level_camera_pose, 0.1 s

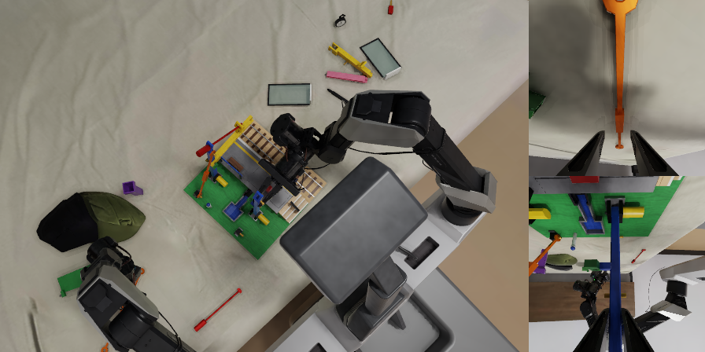R -12 887 128, -65 28 -71, 73 0 -68, 12. L -379 1030 -138, -26 77 -59, 92 2 -39, 30. Camera 1060, 0 98 21, 100 0 0
R497722282435528429573500432012 L405758215474577441592502461030

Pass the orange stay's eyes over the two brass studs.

R497722282435528429573500432000 L405759214474577441592501461030
